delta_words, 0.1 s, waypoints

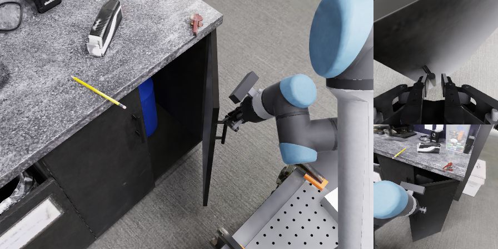R 126 934 602, -43 85 30, 58 0 82, 22. Camera 798, 0 85 53, 100 0 0

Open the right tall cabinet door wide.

R right 21 up 4 away 6 tipaway 0 open 1
